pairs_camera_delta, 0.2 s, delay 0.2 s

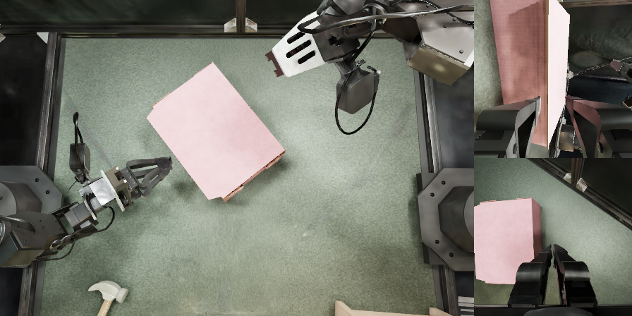R 79 -171 540, -31 -3 95, 80 -55 24, 0. L -133 14 617, 76 -53 37, 20 -35 -92, 26. Camera 712, 0 -18 -98

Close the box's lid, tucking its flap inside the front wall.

L: position x=-2 y=-1 z=+3 rotation rx=+0.3 ry=-0.4 rz=+0.2 grip=-1
